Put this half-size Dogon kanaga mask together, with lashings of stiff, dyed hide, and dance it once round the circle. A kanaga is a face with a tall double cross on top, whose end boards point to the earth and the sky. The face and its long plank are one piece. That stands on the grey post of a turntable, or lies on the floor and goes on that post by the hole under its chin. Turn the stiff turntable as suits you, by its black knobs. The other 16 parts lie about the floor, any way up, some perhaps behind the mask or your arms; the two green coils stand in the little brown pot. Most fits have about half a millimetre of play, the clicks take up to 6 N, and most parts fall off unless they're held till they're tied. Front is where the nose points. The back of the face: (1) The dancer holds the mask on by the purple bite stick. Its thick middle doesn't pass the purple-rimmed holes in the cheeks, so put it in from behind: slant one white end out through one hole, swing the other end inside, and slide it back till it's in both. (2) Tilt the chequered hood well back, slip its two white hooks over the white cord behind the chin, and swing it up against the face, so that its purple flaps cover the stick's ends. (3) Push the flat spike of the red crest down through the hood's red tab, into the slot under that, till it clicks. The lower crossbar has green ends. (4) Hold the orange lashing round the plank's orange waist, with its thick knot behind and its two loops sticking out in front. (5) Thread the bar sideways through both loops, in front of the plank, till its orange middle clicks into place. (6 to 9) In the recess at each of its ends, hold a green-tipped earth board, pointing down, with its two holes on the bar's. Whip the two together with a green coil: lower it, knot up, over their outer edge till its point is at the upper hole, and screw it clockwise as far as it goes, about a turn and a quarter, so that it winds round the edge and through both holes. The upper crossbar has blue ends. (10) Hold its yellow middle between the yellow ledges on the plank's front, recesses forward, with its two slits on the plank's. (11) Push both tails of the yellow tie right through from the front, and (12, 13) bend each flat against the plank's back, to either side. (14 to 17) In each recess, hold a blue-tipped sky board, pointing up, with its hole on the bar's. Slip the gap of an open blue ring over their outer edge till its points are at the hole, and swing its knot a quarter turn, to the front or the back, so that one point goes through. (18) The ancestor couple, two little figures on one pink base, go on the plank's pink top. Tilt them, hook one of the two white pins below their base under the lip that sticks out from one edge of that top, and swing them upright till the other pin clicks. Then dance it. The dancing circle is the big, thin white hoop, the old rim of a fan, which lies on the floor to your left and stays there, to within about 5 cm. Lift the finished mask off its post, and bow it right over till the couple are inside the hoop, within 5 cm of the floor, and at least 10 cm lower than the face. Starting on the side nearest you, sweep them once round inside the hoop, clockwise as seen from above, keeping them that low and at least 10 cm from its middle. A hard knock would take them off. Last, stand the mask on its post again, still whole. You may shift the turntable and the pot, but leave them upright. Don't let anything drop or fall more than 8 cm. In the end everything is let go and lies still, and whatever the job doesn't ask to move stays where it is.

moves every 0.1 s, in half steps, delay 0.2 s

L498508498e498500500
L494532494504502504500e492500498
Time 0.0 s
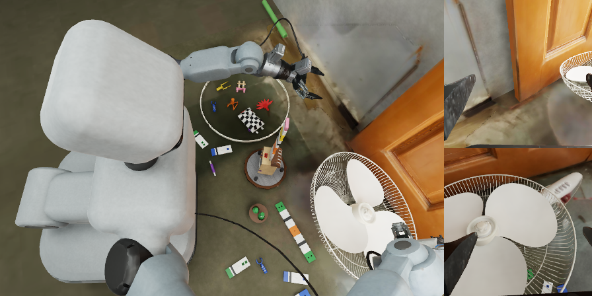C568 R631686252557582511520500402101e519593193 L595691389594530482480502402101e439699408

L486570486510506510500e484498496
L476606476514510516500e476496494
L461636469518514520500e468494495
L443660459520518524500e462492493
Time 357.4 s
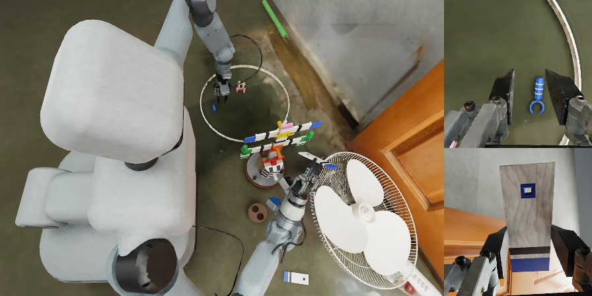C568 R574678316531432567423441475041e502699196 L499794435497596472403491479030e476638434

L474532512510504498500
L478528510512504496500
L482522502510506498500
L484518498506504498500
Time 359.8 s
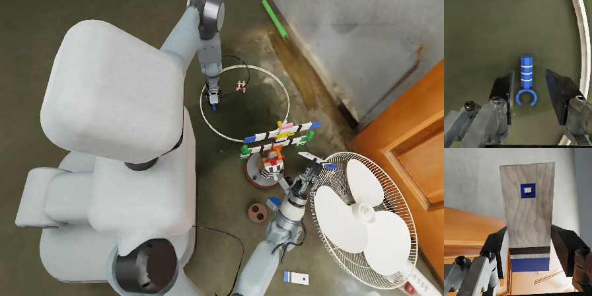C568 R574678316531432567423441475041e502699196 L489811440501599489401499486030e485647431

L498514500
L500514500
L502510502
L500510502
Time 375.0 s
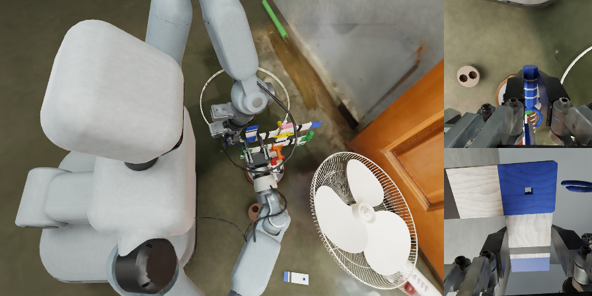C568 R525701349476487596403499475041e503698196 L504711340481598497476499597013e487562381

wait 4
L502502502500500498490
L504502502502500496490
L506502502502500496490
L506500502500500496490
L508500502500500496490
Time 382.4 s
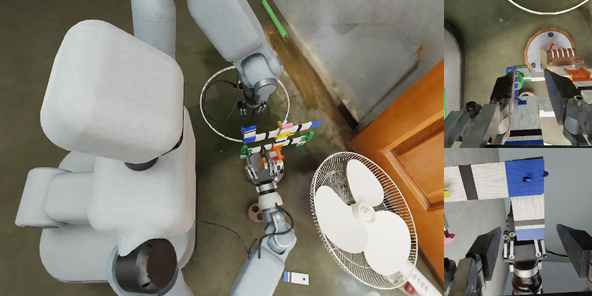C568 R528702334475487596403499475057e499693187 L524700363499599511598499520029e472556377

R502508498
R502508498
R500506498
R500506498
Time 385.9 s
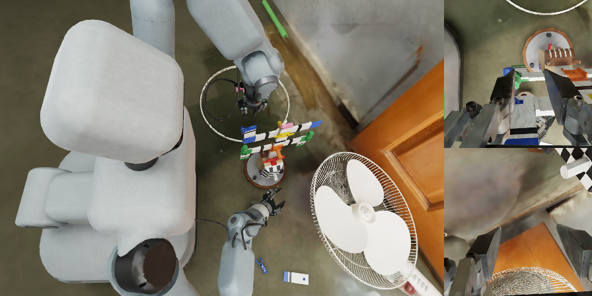C568 R567776307565558549471460587057e506691190 L525700363500599511598498520029e471556377

R488518480492506506500e504500502
R492504498e502500500
hold
hold
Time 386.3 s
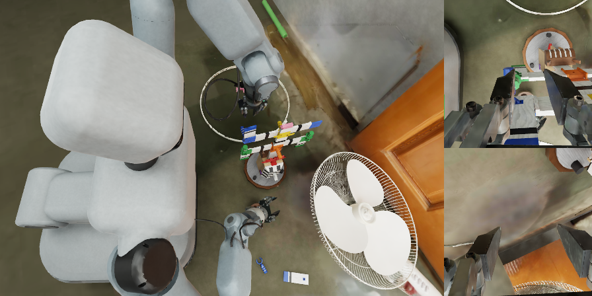C568 R564783300564566540479465591057e507691190 L525700363500599511598498520029e471556377

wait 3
R504504494498502502500e500500500
R511516470496510508500e496500496
R523532438496524514500e490500492
R528548403492536520500e484500488
R524558380491544528500e478502484
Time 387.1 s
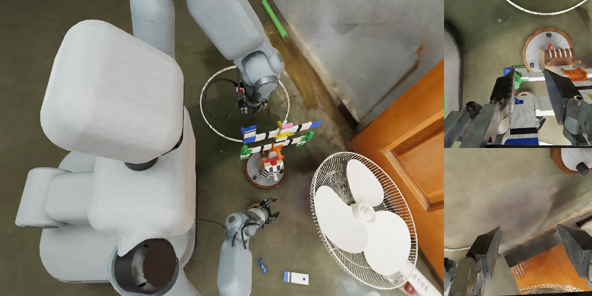C568 R564785296563570535486466593057e506691190 L525700363500599511598498520029e471556377

R516560366493548534500e476500480
R503560358495554536500e474498480
R487556358495556538500e472500481
R470548371499556540500e472500481
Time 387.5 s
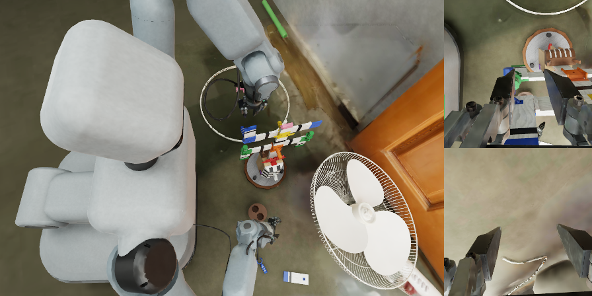C568 R567797272552584512524472593057e502691187 L525700363500599511598498520029e471556377

R460538385503554540500e472498481
R454528401505550538500e474496482
R455518421507546536500e476496484
R459510441509540530500e478498486
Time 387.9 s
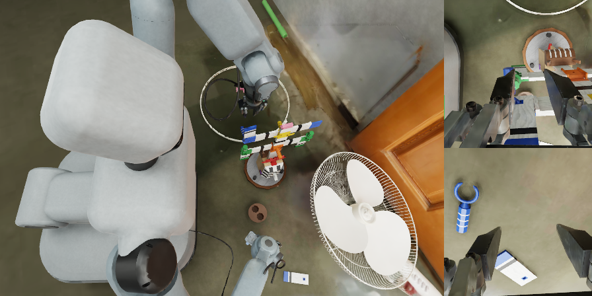C568 R559807247525597497565485575057e497690183 L525700363500599511598498520029e471556377

R467502457508534524500e482498488
R475500470506526518500e488498492
R490500482502514510500e494500496
R496500490500506504500e496500498
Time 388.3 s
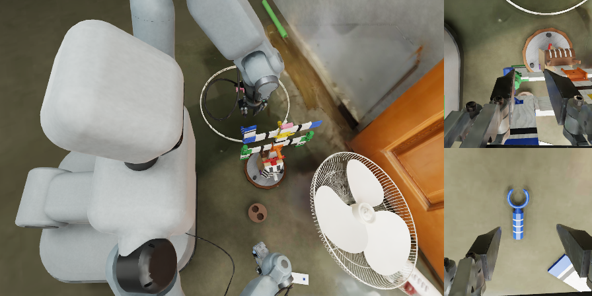C568 R550808237503600500584498554057e493689180 L525700363500599511598498520029e471556377

hold
hold
hold
hold
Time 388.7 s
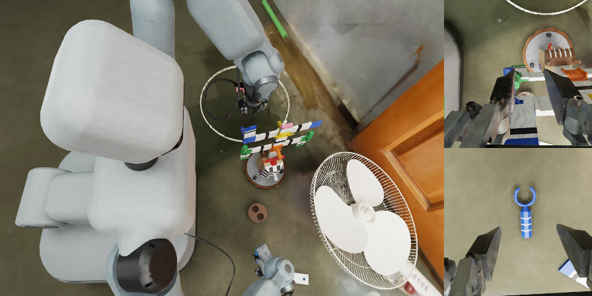C568 R549808235500600500587500550057e492689180 L525700363500599511598498520029e471556377

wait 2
R500506500500500500472
R500512500500500500472
R500516500500500500481
R500516502500498500495
R498516500
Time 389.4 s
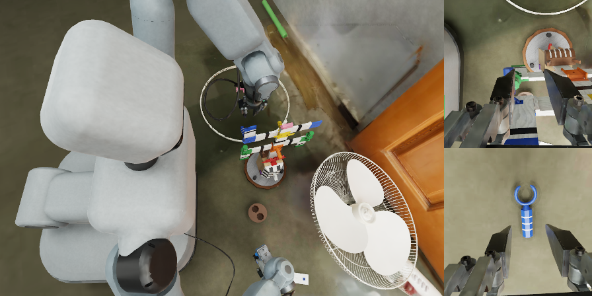C568 R549809235500600500587500549033e492690180 L525700363500599511598498520029e471556377

R496518502
R496518500
R498518502
R498516500
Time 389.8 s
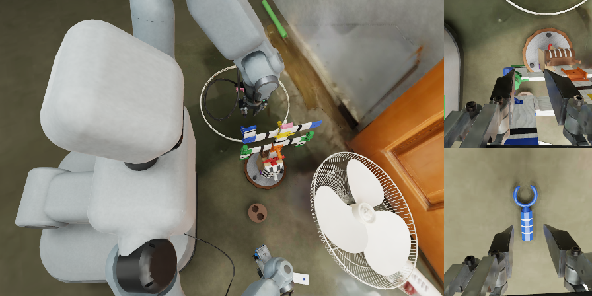C568 R549812235500600500587500550031e492691181 L525700363500599511598498520029e471556377

R498510502
R498512500
R498514502
R496518502
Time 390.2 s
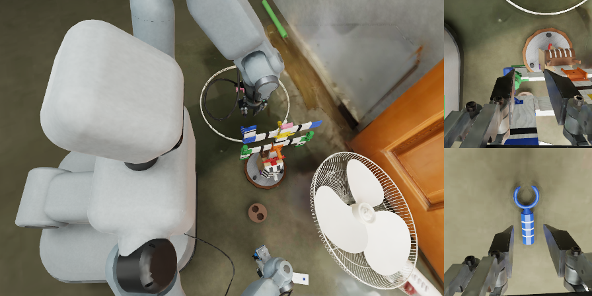C568 R550815234500600500587500550031e492692182 L525700363500599511598498520029e471556377

R496518502
R496516502
R498514502
R498516502
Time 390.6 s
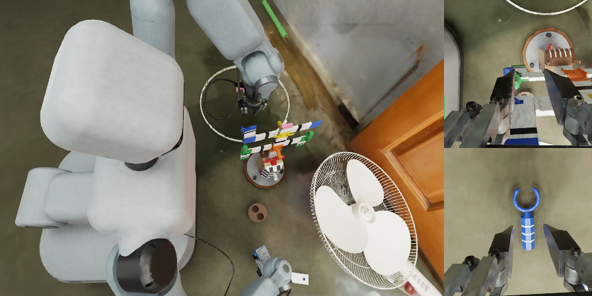C568 R549818235500600500587500550031e493693183 L525700363500599511598498520029e471556377

R498518502
R496514500
R496510502
R498508502
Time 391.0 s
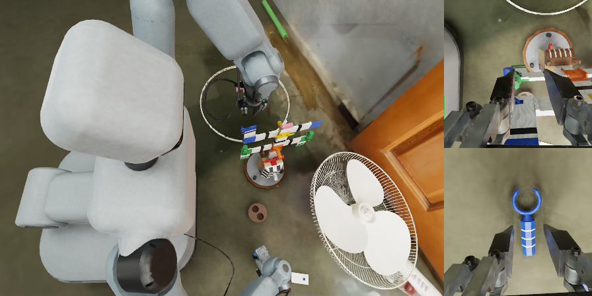C568 R549820235500600500587500550031e493694185 L525700363500599511598498520029e471556377

R498506502
R498504502
R498502502
R498502504
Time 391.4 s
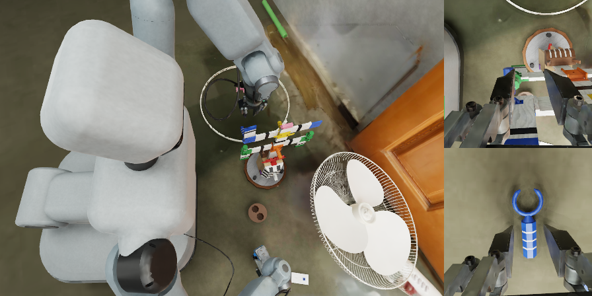C568 R549821234500600500587500549031e493695185 L525700363500599511598498520029e471556377

R498502504
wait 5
R500500500502500500469
R500500500502500500469
R500500498500500500481
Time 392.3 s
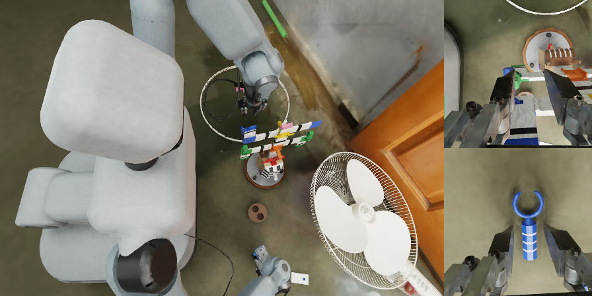C568 R549822235500600500587500550025e493695185 L525700363500599511598498520029e471556377

R500500496500502500488
R500500496500502500488
R500500496500500500488
R500484496
R500468496
R502436500
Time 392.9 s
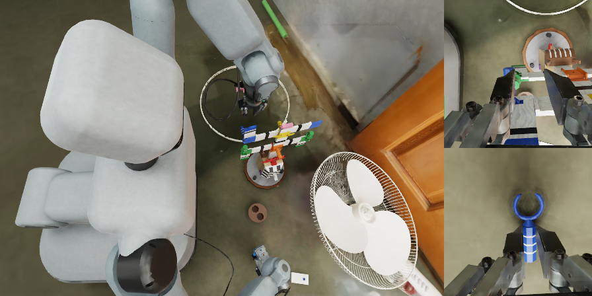C568 R549821235500600501586500550013e493694184 L525700363500599511598498520029e471556377

R506410504
R512436508
R508476510
R502496504
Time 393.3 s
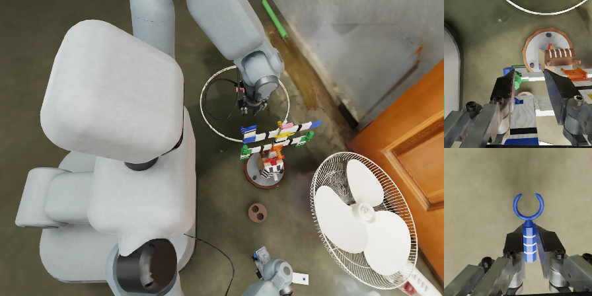C568 R548810234499600500587500550013e492690180 L525700363500599511598498520029e471556377

hold
hold
L504504502e504502502
L514512504500498498500e516506508
L524526506498496496500e534510511
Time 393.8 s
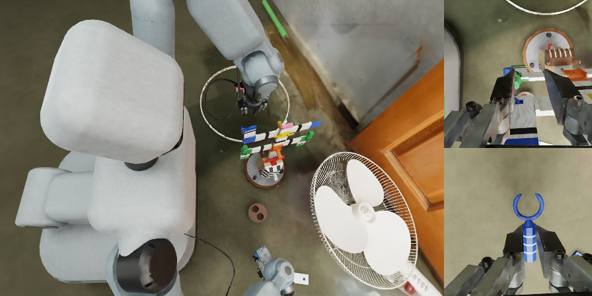C568 R549808235500600501586499550013e492689179 L525700363500599511598498521029e472556377

L532542509498496494500e552518515
L540556513498496494500e568526521
L544570519498494492500e582536527
L547584529500490492500e591548528
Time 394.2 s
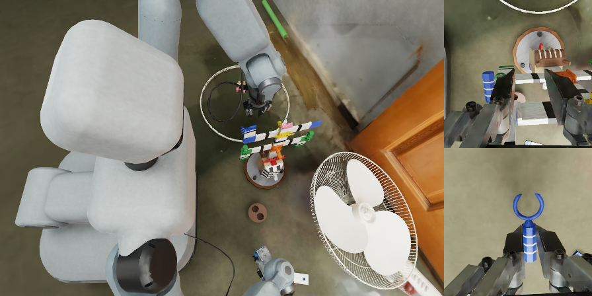C568 R549808235500600501586500550013e492689179 L531706365504599510597494523029e480559380

L539596537502488492500e597560532
L535606547506488492500e597572534
L523614558508488492500e595584534
L511620570510486492500e591594534
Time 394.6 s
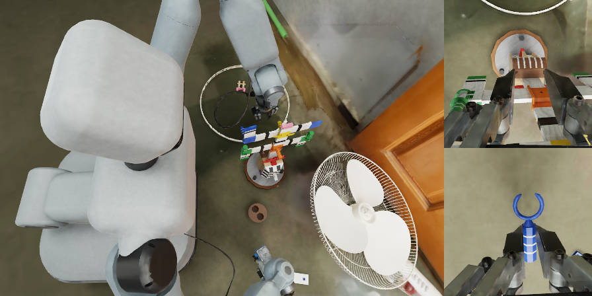C568 R549808235500600501586500550013e492689179 L542723371512599512595485529029e497570386

L493624582512486494500e583602535
L478624592516488494500e573610535
L462620599520488494500e561616535
L444612603522488496500e549618533
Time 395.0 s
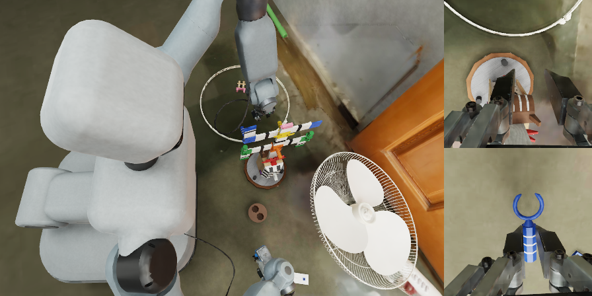C568 R549808235500600501586500550013e492689179 L545747387519596521590475535029e514589393

L430600605524492498500e537616529
L422586605524494500500e525610528
L416572602524496500500e514604526
L416558596524498500500e506596524
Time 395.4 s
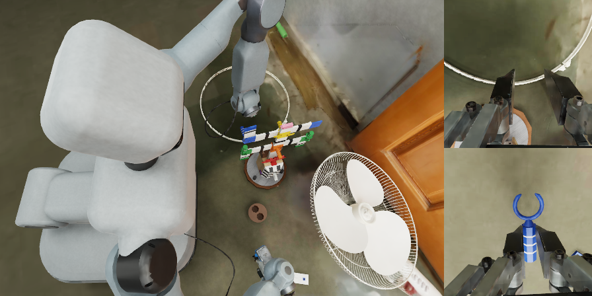C568 R549808235500600501586500550013e492689179 L535767408522590538586464536029e523612400

L416546584522500502500e500586520
L425532569518502502500e494572516
L439522555516502500500e494556514
L453514541512502500500e494542510
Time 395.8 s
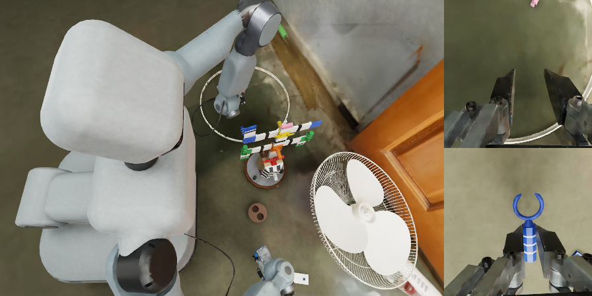C568 R549808235500600501586500550013e492689179 L520778427522582552585457530029e525630405

L470510523506500502500e496524504
L488504510e498508502
hold
hold
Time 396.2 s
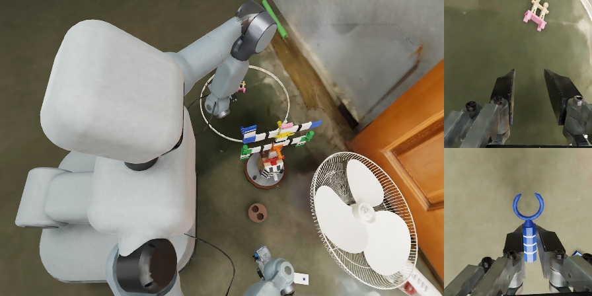C568 R549808235500600501586500550013e492689179 L512780434523578558586456527029e524637407

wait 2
L500506492e500504500
L504516474494502498500e500512500
L507532446486502496500e500522500
L511546418482500494500e498534500
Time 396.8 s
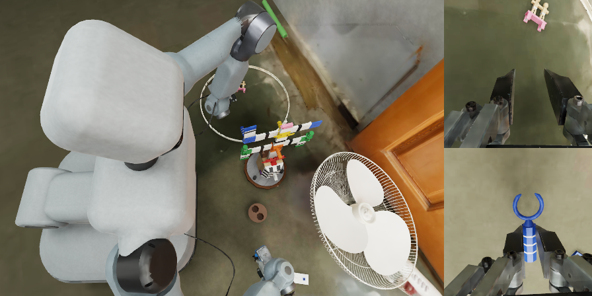C568 R549808235500600501586500550013e492689179 L512781433523578558586455526029e523639407

L514558392476498490500e496548500
L514566370470496489500e494556498
L511566352466494489500e490564498
L511564334464492489500e486570498
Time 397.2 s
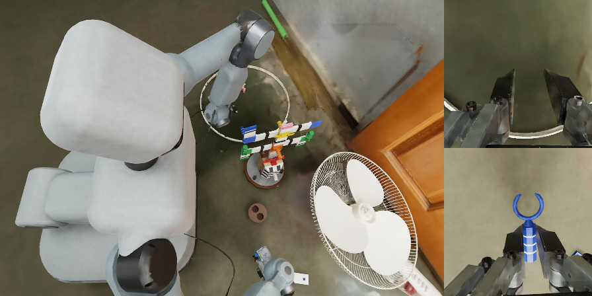C568 R549808235500600501586500550013e492689179 L515791415527585546583455534029e523646407

L511556324462490487500e478578498
L511548318460484485500e472580499
L511536320458478485500e466582499
L515524326458476485500e458580499
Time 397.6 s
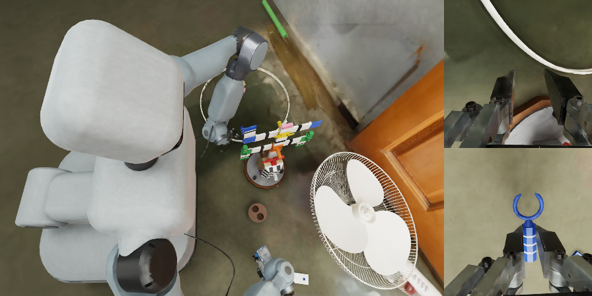C568 R549808235500600501586500550013e492689179 L518803381534591524576458550029e519661406

L519512340460472487500e452580499
L523504358462466487500e444578499
L530494379464462487500e438574499
L532490403466458487500e434570499
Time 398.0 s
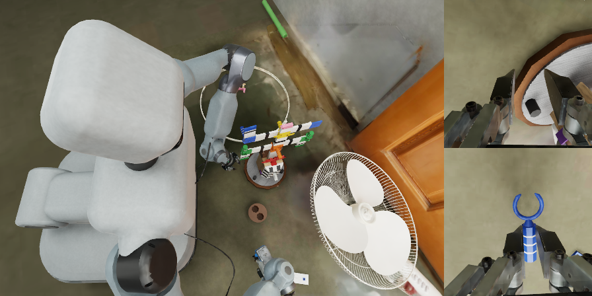C568 R549808235500600501586500550013e492689179 L521807346541591504560470574029e510677406

L535488429470456487500e430564497
L533488453476456490500e428558497
L534488477480456492500e428550497
L532490495482456490500e430542497
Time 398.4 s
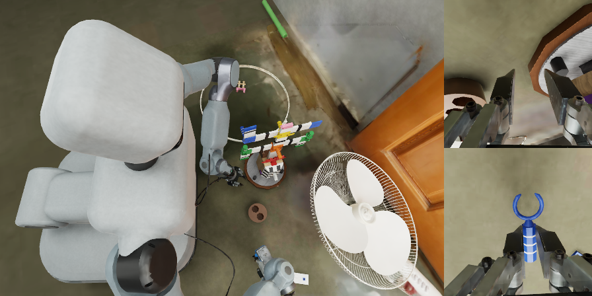C568 R549808235500600501586500550013e492689179 L528805328550587497532485594029e497691406

L526494514486458492500e434534497
L518498526488462494500e438528499
L517498532492466494500e444522499
L511502538494470496500e450516499
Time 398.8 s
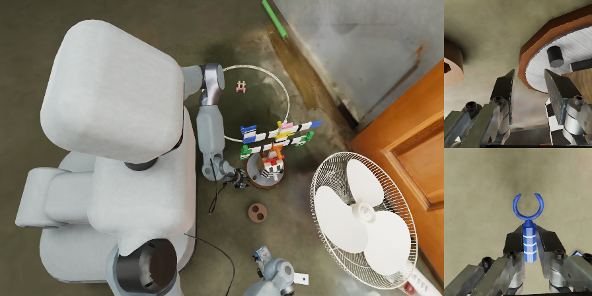C568 R549808235500600501586500550013e492689179 L535803328555583503501495600029e483699405

L507502532496476496500e460512499
L504500526498484498500e472508499
L500500514498490500500e482504500
L502500506e492502500
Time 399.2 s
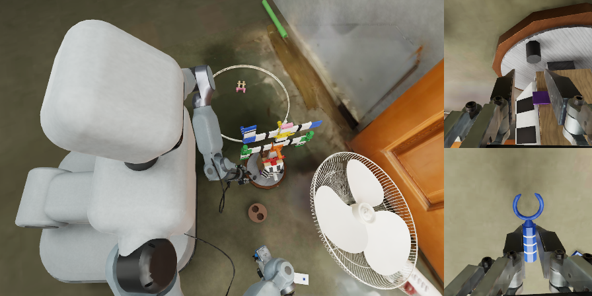C568 R549808235500600501586500550013e492689179 L537803334556582511482499598029e474702405

hold
hold
hold
hold
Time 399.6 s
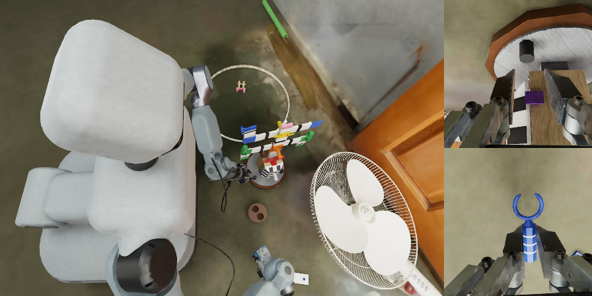C568 R549808235500600501586500550013e492689179 L537803336556582513479500598029e472703405

L502504498500500500495
L506510500500500500495
L508512500
L510512502
L510512500
L510512500
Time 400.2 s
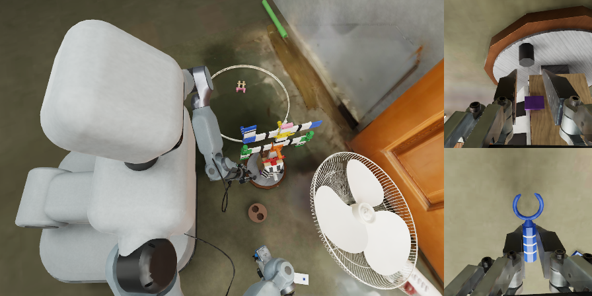C568 R549808235500600501586500550013e492689179 L538805336556582513479500598025e472703404

L510508500
L512508500
L512508500
L512510502
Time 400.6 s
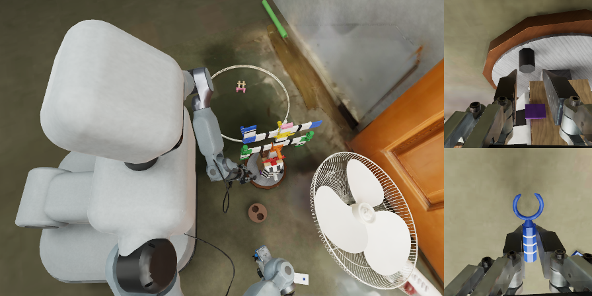C568 R549808235500600501586500550013e492689179 L539808336556582513479499598025e473704403

L512510502
L514510500
L514510500
L514510502
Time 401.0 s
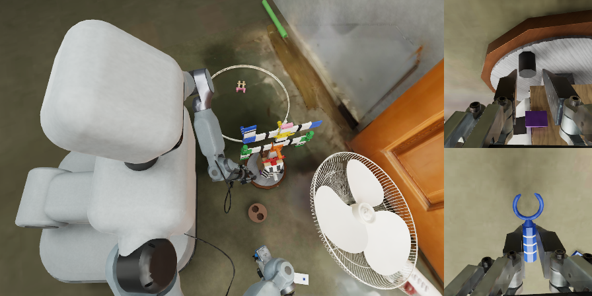C568 R549808235500600501586500550013e492689179 L540810337556582513479500598025e473705402

L514510502
L512506502
L512506502
L512510500
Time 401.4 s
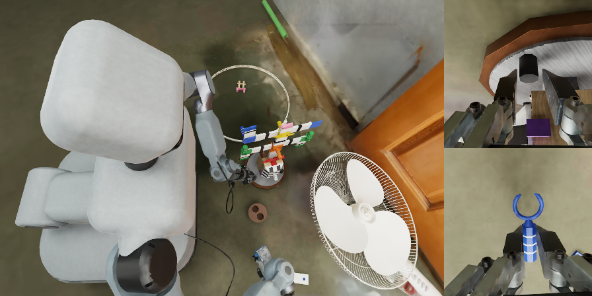C568 R549808235500600501586500550013e492689179 L542813337556582513479500598025e474705401

L514510500
L512508502
L508502502
L506500498
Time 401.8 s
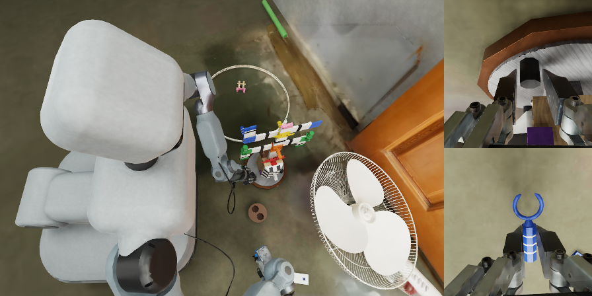C568 R549808235500600501586500550013e492689179 L544815337556582513478500598025e475706400

L504498496
L504498498
L504498500
L504498498
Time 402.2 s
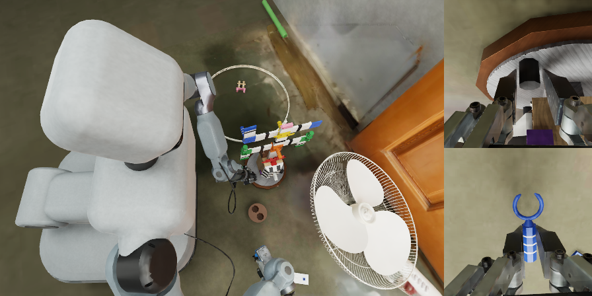C568 R549808235500600501586500550013e492689179 L544815337556582513478500598025e475706400

L504498498
L504498500
L504498500
L504498498
L504498498
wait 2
L490498510
L480500520500504500500
L474500526500508500500
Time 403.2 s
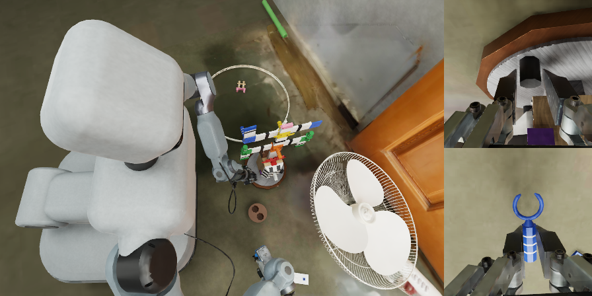C568 R549808235500600501587500550013e492689179 L544815338556582513478500598025e475706401

L471502537502508500500
L471504545504506502500
L473506549504506502500
L479506552504506502500
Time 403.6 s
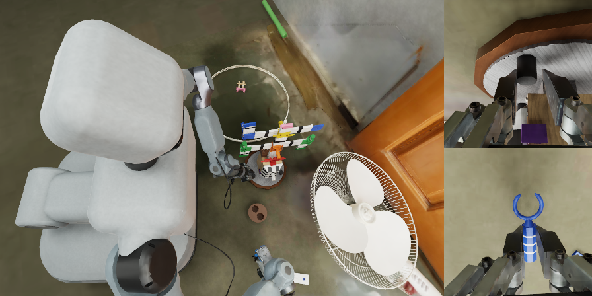C568 R549808235500600501587500550013e492689179 L542814340558581508484502599025e473702405

L481506556504504502500
L485506560506504502500
L489506564506504502500
L495504566506504500500
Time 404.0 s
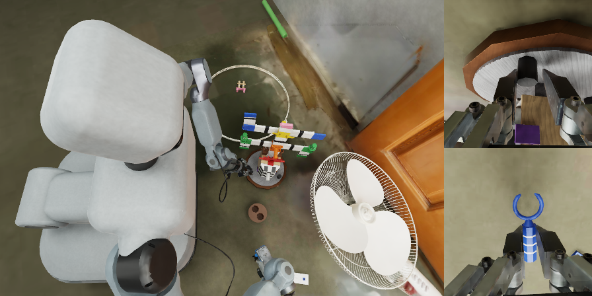C568 R549808235500600501587500550013e492689179 L538814345558582503490503599025e471698411

L501502564506504500500
L507502562506504500500
L513502560506504500500
L515502554506502500500
